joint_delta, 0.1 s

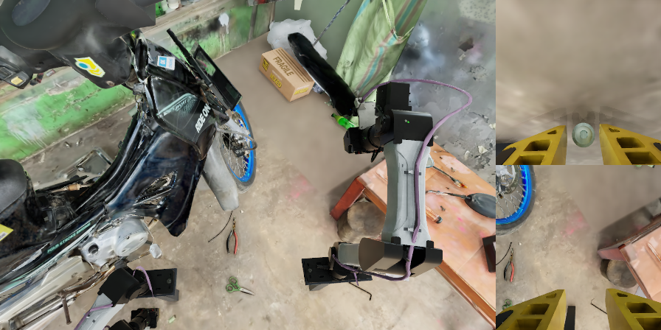R joints -11 76 97 -83 -4 -11, 275 -352 304, 48 -2 -88, 1 -100 3, 27. L joints 142 187 56 24 11 -33, -57 395 -370, 34 -2 -94, 6 100 0, 23. Camera -139 -36 908, 52 -2 -85, -7 -100 -2

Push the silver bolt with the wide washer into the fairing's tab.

R500500500500500500501 L500500500500500500477
